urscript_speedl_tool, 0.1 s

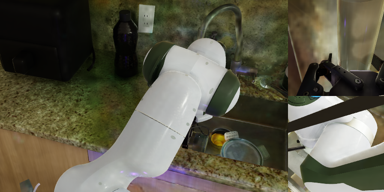R 172 995 1005, -1 100 -1, 36 1 93, 89. Camera 1032, 0 61 79, 100 0 0

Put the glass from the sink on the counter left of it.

speedl(in_tool([-0.002, -0.004, 0.017, 0.00, 0.00, 0.00]), a=5)
rq_move(0)
